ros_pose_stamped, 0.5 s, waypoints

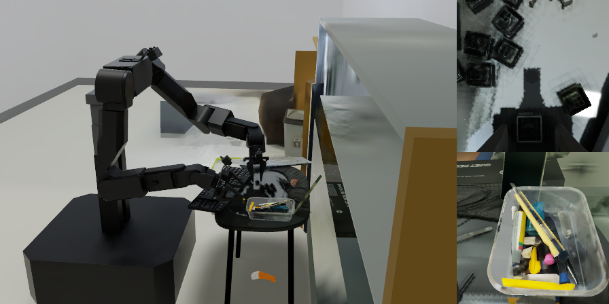R 448 -224 88, 94 0 -35, 0 -100 0, 99. L 494 56 17, 8 -43 -90, -98 -18 0, 30. Camera 562 -1767 802, -10 93 -34, 99 10 0
right_pose: {position: {x: 0.4482, y: -0.2242, z: 0.0876}, orientation: {x: -0.822, y: 0.000, z: -0.570, w: 0.002}}
right_gripper: {position: 0.0991}
left_pose: {position: {x: 0.4944, y: 0.0558, z: 0.0174}, orientation: {x: 0.748, y: -0.624, z: 0.174, w: 0.144}}
left_gripper: {position: 0.0304}

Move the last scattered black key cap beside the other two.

right_pose: {position: {x: 0.4472, y: -0.2242, z: 0.0857}, orientation: {x: -0.822, y: 0.000, z: -0.570, w: 0.002}}
right_gripper: {position: 0.0990}
left_pose: {position: {x: 0.4963, y: 0.0561, z: 0.0135}, orientation: {x: 0.744, y: -0.627, z: 0.178, w: 0.144}}
left_gripper: {position: 0.0318}
